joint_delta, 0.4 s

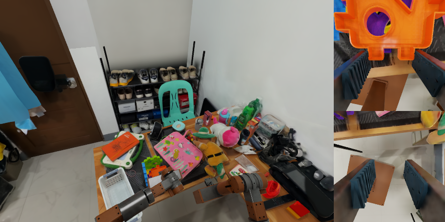R joints 100 -95 -99 -110 -2 104 -7, 340 -189 182, 28 8 -96, 27 -96 0, 35. L joints -102 -114 143 -60 19 82 -75, 435 7 60, 25 7 -97, 29 -96 1, 53. Torso joints 327. Base. Camera 58 -1 920, 75 -2 -66, -1 -100 1

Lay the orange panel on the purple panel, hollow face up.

R500500500500500500500501 L498505501503498495499489 B500500500
